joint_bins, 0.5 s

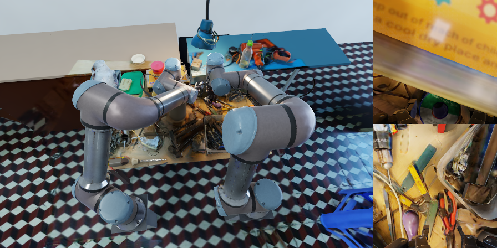R joints 92 -75 105 -115 -93 -40, 528 -168 111, -6 -6 -100, -67 74 0, 40. L joints 56 -55 90 -130 -89 122, 650 32 27, 7 -4 -100, 42 -91 6, 68. Camera -118 30 1006, 50 -3 -86, -8 -100 -1

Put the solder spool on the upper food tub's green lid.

128 128 128 128 128 128 117 128 129 129 126 128 128 197
